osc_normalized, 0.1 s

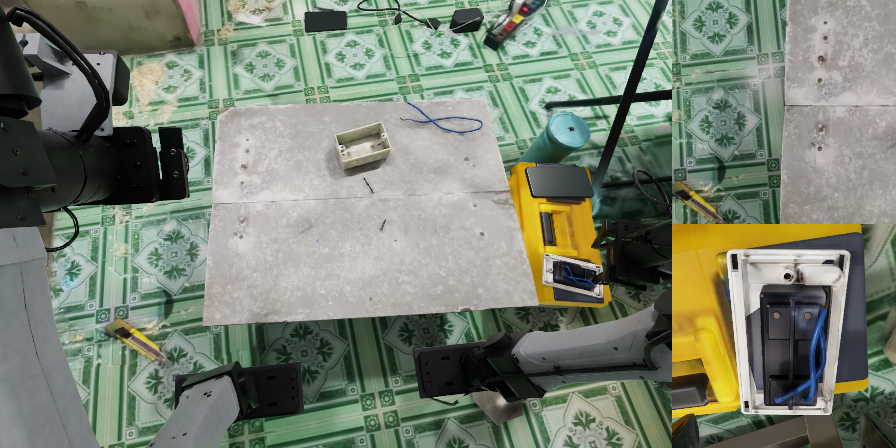R 156 -472 17, -4 -1 -100, -94 33 4, 67. L 277 249 298, 46 0 -89, -2 -100 -1, 98. Camera 79 64 668, 29 -7 -95, -10 -99 4

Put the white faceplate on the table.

[0.000, 0.000, 0.000, 0.000, 0.000, 0.000, -0.34, 0.000, 0.000, 0.000, 0.000, 0.000, 0.000, -1.00]
